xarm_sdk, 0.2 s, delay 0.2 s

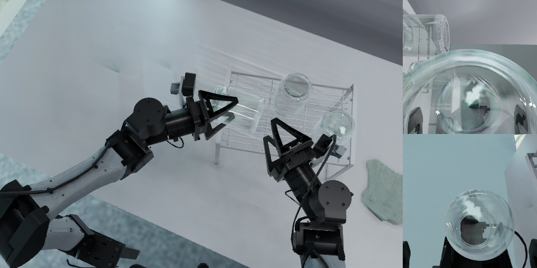R 363 -68 319, 64 77 -2, -2 0 -100, 97. L 384 37 306, 64 -77 -3, 4 -1 100, 75. Camera 64 -31 1069, 30 13 -94, 38 -92 0
right.set_servo_cartesian([362.9, -67.7, 318.5, -90.9, 0.9, -40.0])
right.set_gripper_position(840)
left.set_servo_cartesian([384.0, 36.7, 306.4, 91.8, 1.3, 39.8])
left.set_gripper_position(649)

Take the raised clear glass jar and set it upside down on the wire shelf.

right.set_servo_cartesian([363.7, -67.5, 316.5, -91.1, 1.1, -39.9])
right.set_gripper_position(848)
left.set_servo_cartesian([381.2, 37.2, 312.6, 91.0, 0.5, 39.6])
left.set_gripper_position(470)
